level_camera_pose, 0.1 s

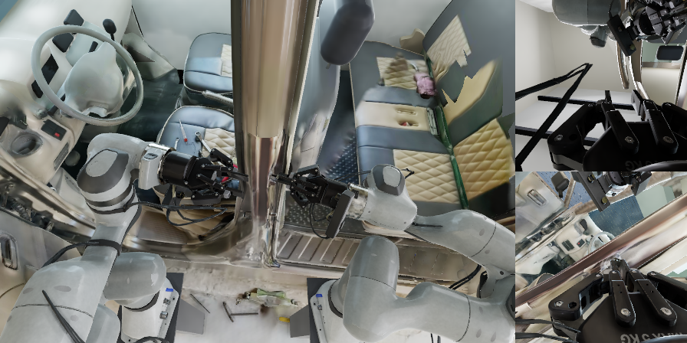R 84 717 387, -94 -2 33, 20 -82 54, 10. L -23 584 297, 96 -1 -27, 27 0 96, 36. Camera 1215, 2 87 49, 100 -2 0
R521679347406498533520418554010 L494646324596499473527500596036

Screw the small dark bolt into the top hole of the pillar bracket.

R520679347406498533520418554000 L494646324596499473527500596035
